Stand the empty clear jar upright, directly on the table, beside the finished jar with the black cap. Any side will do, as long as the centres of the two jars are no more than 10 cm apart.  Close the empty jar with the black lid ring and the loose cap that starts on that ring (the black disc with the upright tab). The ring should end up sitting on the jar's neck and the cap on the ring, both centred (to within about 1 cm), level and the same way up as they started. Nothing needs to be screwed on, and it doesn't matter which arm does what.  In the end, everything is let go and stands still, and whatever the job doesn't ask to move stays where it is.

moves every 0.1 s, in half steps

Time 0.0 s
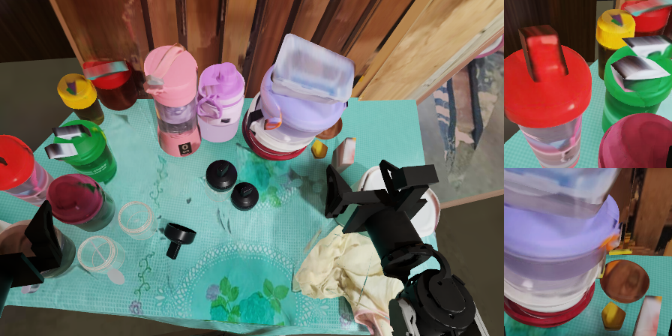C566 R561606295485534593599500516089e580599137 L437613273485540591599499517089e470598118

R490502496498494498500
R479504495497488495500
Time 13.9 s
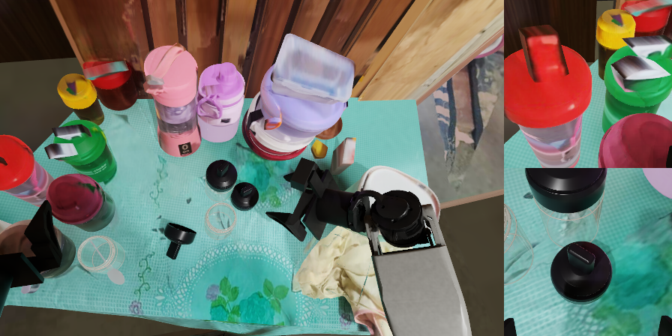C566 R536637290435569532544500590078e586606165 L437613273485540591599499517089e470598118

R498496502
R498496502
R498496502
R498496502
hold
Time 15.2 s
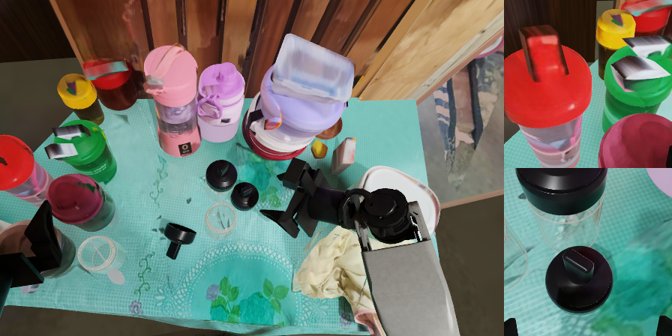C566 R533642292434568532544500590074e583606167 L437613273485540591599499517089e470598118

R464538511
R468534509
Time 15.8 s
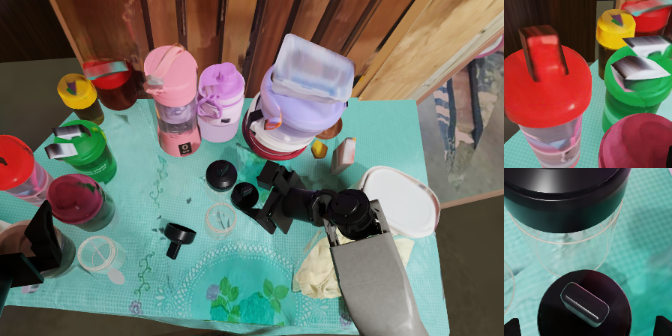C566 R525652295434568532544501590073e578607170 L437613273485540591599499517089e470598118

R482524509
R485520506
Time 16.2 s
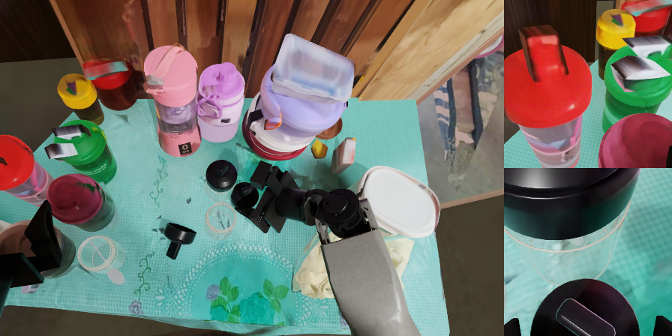C566 R523655296434568532544501590073e576607171 L437613273485540591599499517089e470598118

R491512505
R489516504
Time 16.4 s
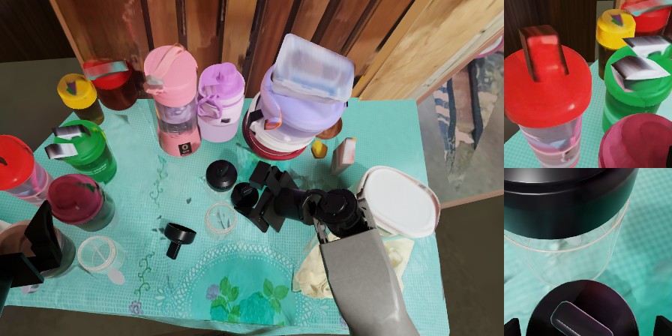C566 R523656296434568532544501590073e576607172 L437613273485540591599499517089e470598118

R489514504
R489510504
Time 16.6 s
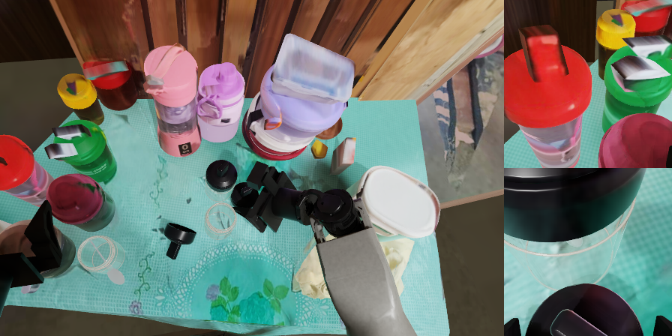C566 R522658296434568532544501590073e575608172 L437613273485540591599499517089e470598118

R493506503500500500495
R496502501500500500495
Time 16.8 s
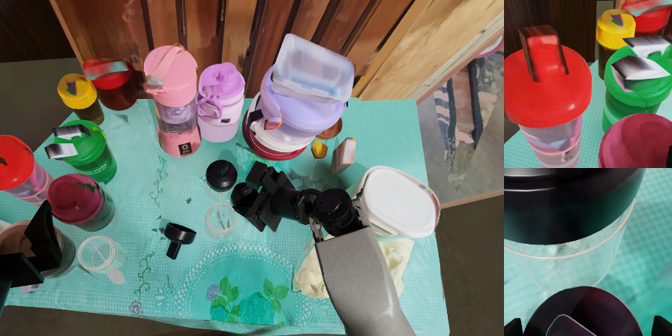C566 R522658297434568532544501590069e575608172 L437613273485540591599499517089e470598118

R496500501500500498490
R496500499500500498490
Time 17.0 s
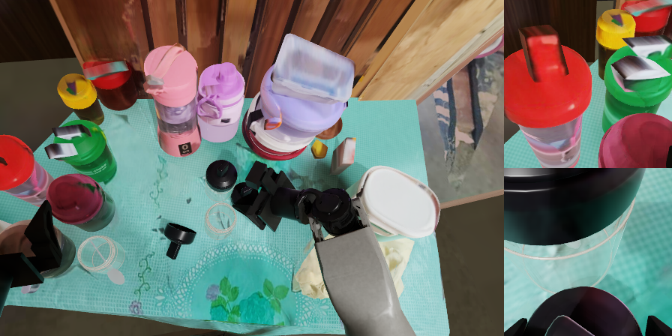C566 R522658297434568532544501590062e575608173 L437613273485540591599499517089e470598118

R496500499500500500490
R498502500500500500490
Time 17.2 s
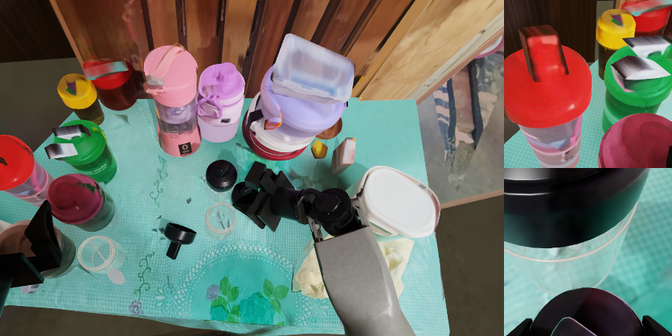C566 R521658297434568532544501590058e575608173 L437613273485540591599499517089e470598118

R498500502500500500495
R498500502500500500495
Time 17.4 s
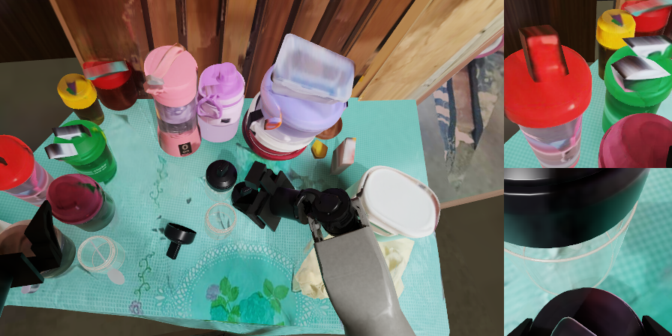C566 R521658297434568532544501590058e575608173 L437613273485540591599499517089e470598118

R498500502500500500495
R500500500500500500505
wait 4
R505486497
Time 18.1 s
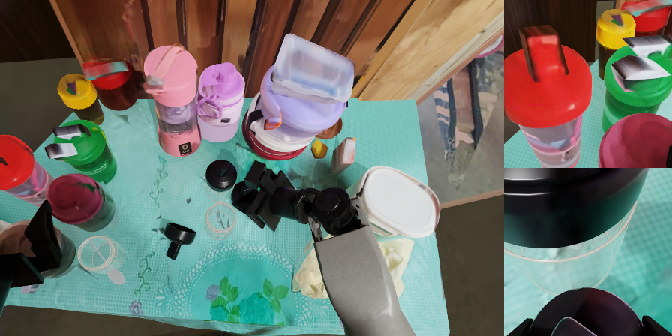C566 R521658297434568531543501590058e575608173 L437613273485540591599499517089e470598118

R513470494
R516442490
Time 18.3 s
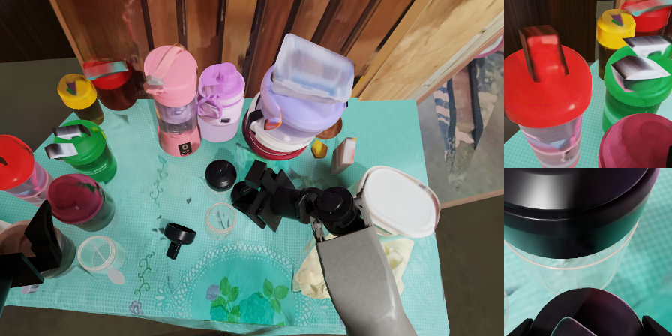C566 R521654296433568531543501590058e576607172 L437613273485540591599499517089e470598118

R520428487
R521416483
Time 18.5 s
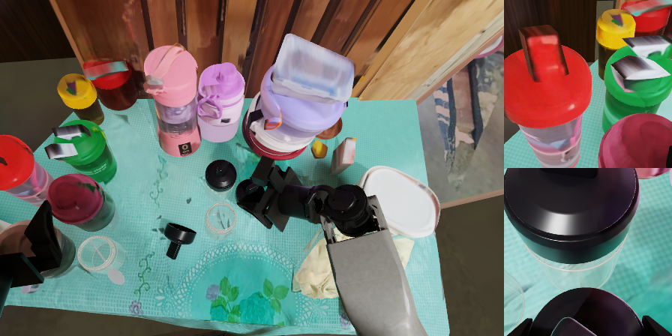C566 R523646294433568531543501590058e577607170 L437613273485540591599499517089e470598118

R516412478502504498500
R507426467502514498500
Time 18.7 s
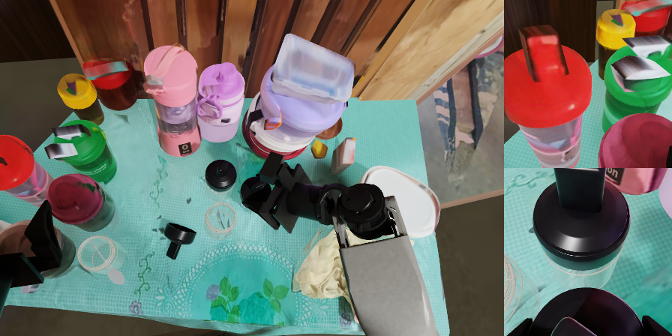C566 R524637292434568533545500589058e579607167 L437613273485540591599499517089e470598118

R496442459500524498500e482492432
R488474460498524500500
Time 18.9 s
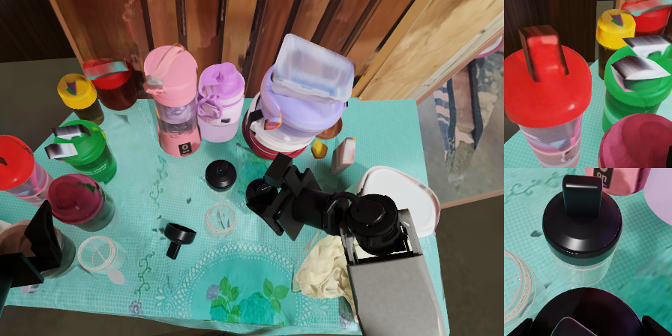C566 R525632289438568539553500585058e577606161 L437613273485540591599499517089e470598118

R483494467500516502500
R489502480500514502500
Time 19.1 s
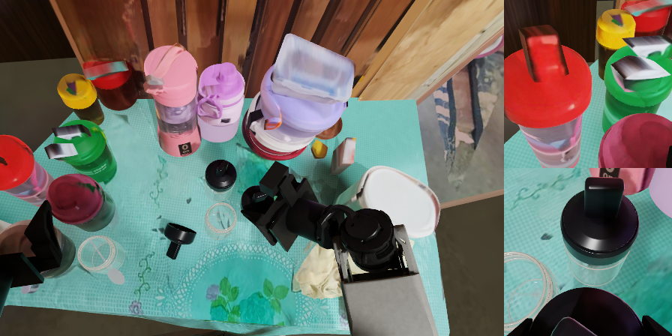C566 R524632286439568542557501582058e574605156 L437613273485540591599499517089e470598118

R492500485500512500500
R494498489500510500500
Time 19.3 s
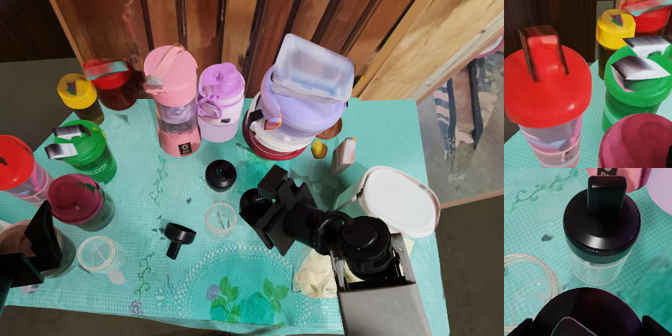C566 R523632285441568544560500580058e572605154 L437613273485540591599499517089e470598118

R494500489500510500500
R492500487500512500500
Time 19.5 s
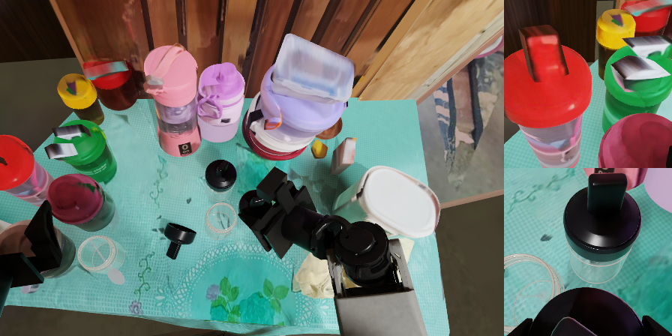C566 R523632284443568546563500578058e570604152 L437613273485540591599499517089e470598118

R492500489500510500500e495494481
R493500493e505498493
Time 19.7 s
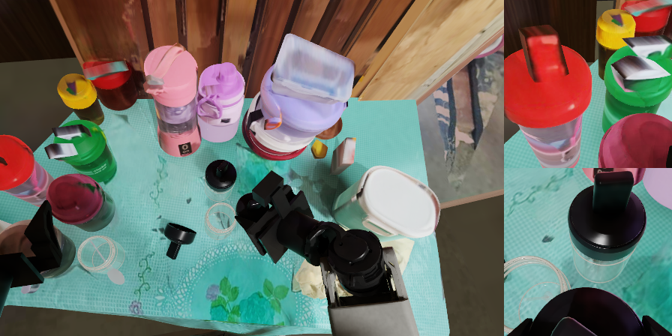C566 R521633283444568548565500576058e568603149 L437613273485540591599499517089e470598118

hold
R508498501
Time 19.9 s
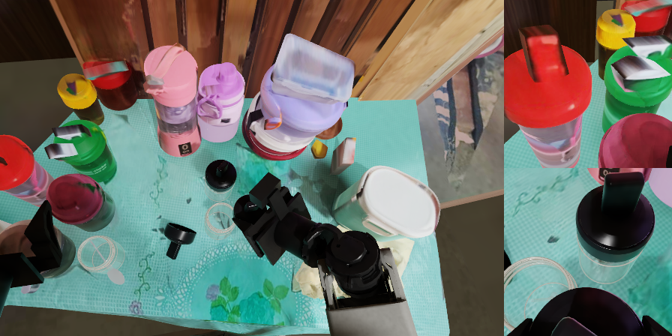C566 R521633282444568547565501576058e569603149 L437613273485540591599499517089e470598118

R506498503
hold
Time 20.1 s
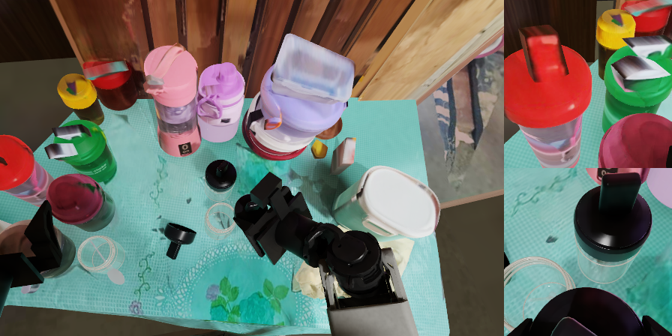C566 R521632282444568548565500576058e569603149 L437613273485540591599499517089e470598118

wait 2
R486500498
R470500495
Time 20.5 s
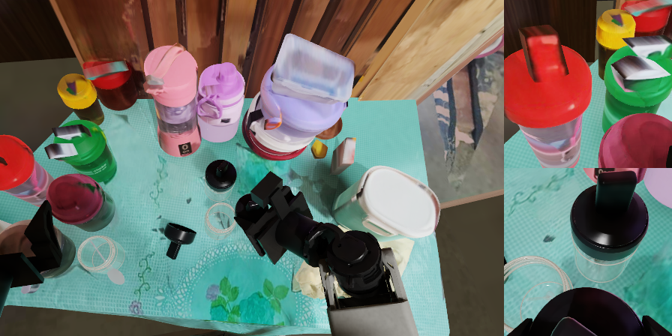C566 R521632283445568548566500575058e569603149 L437613273485540591599499517089e470598118

R450502494
R436502492e483500503
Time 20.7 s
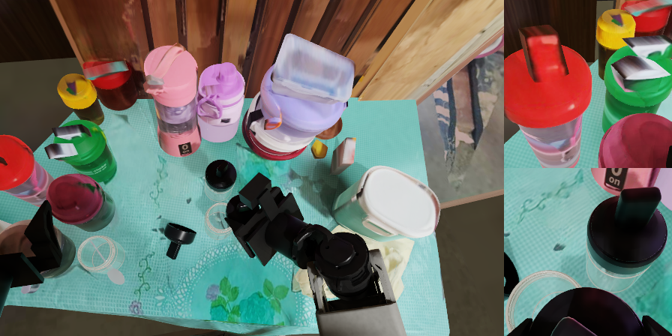C566 R516632282445568548566500575058e567603149 L437613273485540591599499517089e470598118

R448508494e489502504
R464514496
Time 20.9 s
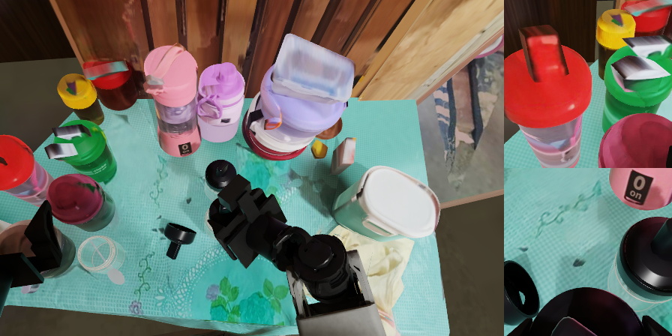C566 R510633281444568548565500576058e566603149 L437613273485540591599499517089e470598118

R488524500
R494528499
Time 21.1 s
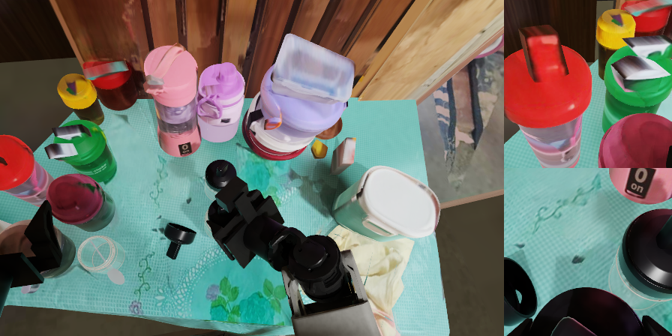C566 R510636281445568548566500576058e566603149 L437613273485540591599499517089e470598118

R496524499e512502504
R496522499e515502506
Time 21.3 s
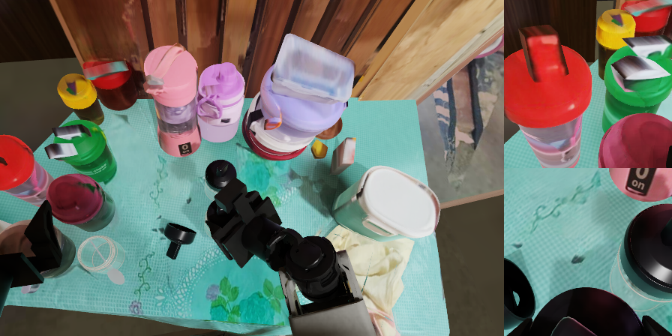C566 R510638281445568548566500575058e566603149 L437613273485540591599499517089e470598118

R500516500
R500508500
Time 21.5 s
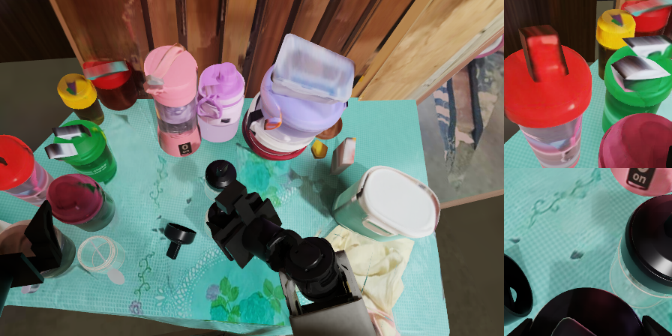C566 R510639281445568548566500575058e567603150 L437613273485540591599499517089e470598118

R496504499500498500516
R496504499500498500516
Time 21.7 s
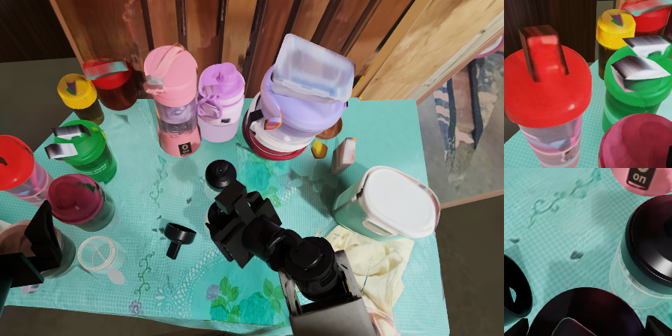C566 R510639281445568548566500575068e567604150 L437613273485540591599499517089e470598118

R496502499500498500511
hold
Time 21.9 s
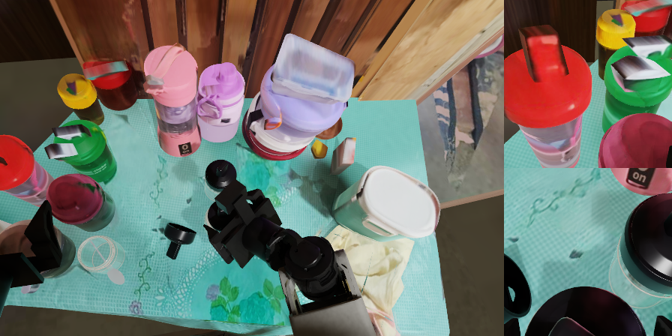C566 R510640281445568548566500575073e567604150 L437613273485540591599499517089e470598118

hold
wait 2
R507488491
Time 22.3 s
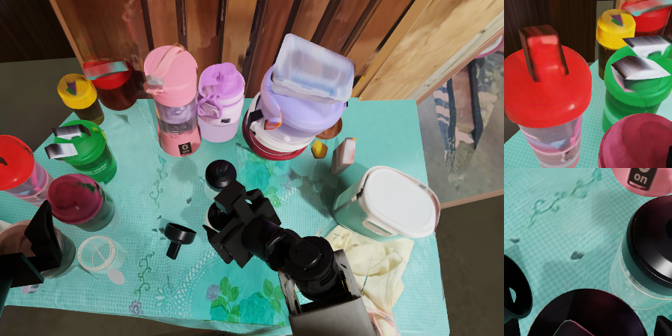C566 R510639281445568548565500576073e568604150 L437613273485540591599499517089e470598118

R519478483
R537460467
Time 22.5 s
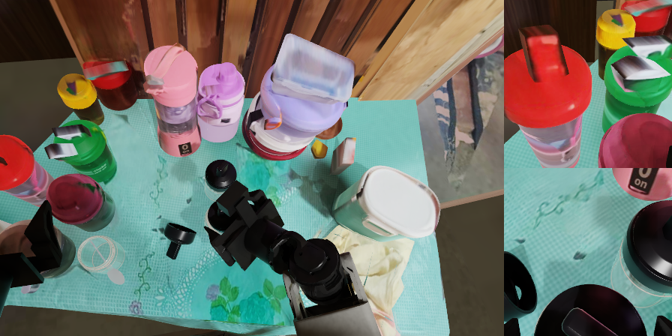C566 R511636279444568548565500576073e570603148 L437613273485540591599499517089e470598118

R550452455
R558448450498502498505
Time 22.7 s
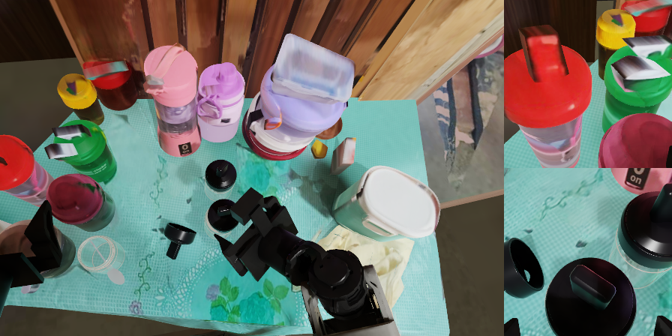C566 R516631275444568548565500576074e573602144 L437613273485540591599499517089e470598118

R556450450498502498505
R543460460500500500505
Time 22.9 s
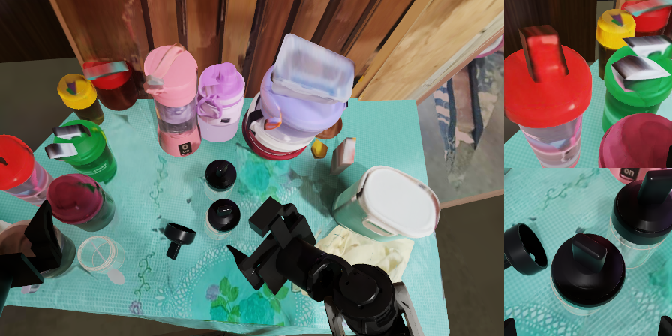C566 R521626271444568548565500576078e577600140 L437613273485540591599499517089e470598118

R531474470
R515490484
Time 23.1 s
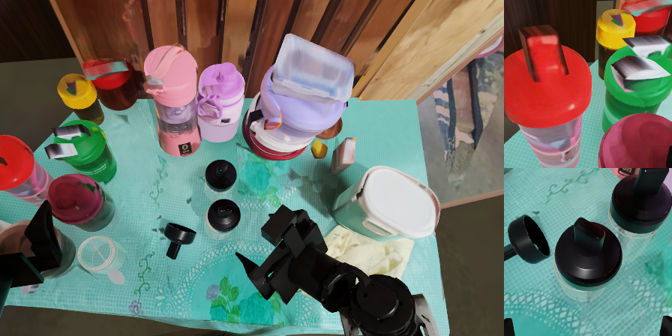C566 R524624269444568548565500576080e579599137 L437613273485540591599499517089e470598118

R505498495
hold
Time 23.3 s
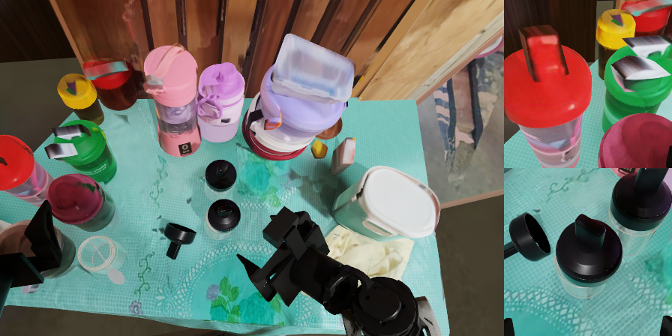C566 R524624268444568548565500576080e579599137 L437613273485540591599499517089e470598118

hold
hold
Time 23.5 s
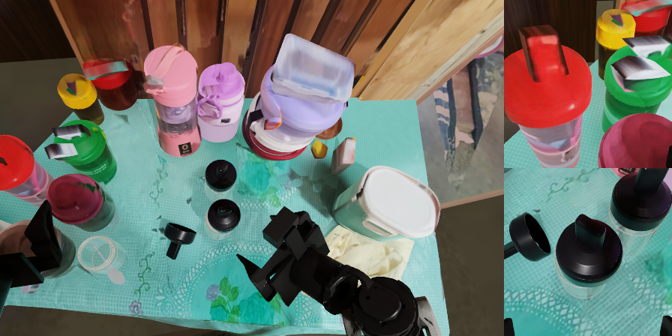C566 R524624268444568548565500576080e579599137 L437613273485540591599499517089e470598118

hold
hold
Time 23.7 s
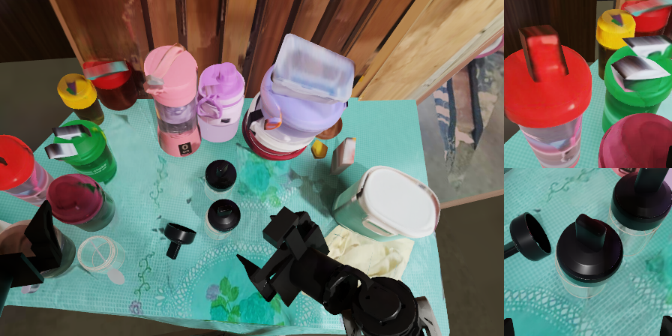C566 R524624268444568548565500576080e579599137 L437613273485540591599499517089e470598118

hold
hold
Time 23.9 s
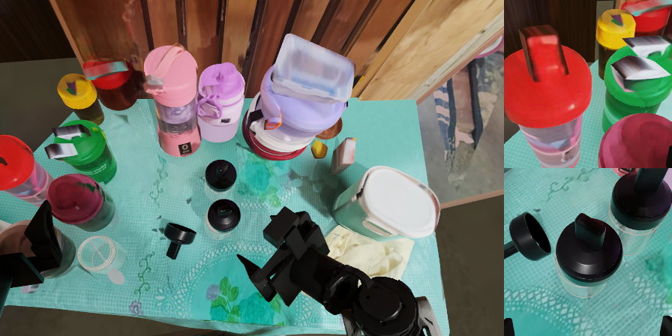C566 R524624268444568548565500576080e579599137 L437613273485540591599499517089e470598118

hold
hold
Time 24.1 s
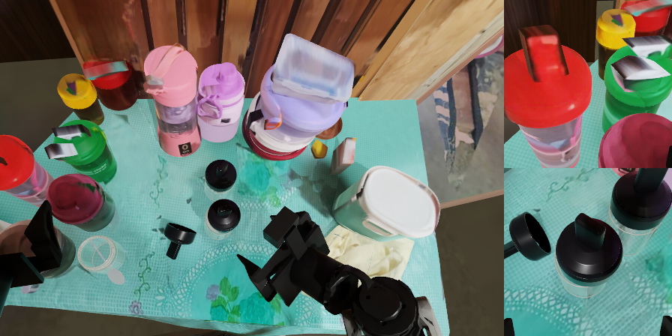C566 R524624268444568548565500576080e579599137 L437613273485540591599499517089e470598118

hold
hold
